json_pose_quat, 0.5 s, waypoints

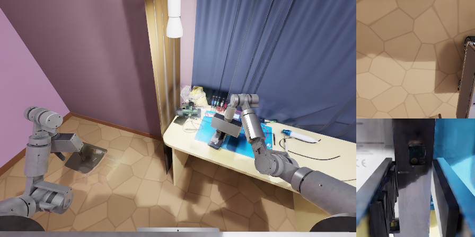R 654 -271 34, -3 2 -100, -52 -85 0, 20. L 471 532 112, -3 -1 -100, -1 -100 1, 96. Base. Camera 61 -2 803, 71 0 -71, 0 -100 0
{"right": {"position": [0.654, -0.271, 0.034], "rotation": [0.005, -0.962, 0.272, 0.016], "gripper": 0.020}, "left": {"position": [0.471, 0.532, 0.112], "rotation": [0.006, 1.000, -0.003, -0.015], "gripper": 0.096}, "base": [0.000, 0.000, 0.000]}

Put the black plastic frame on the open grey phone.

{"right": {"position": [0.655, -0.271, 0.027], "gripper": 0.015}}
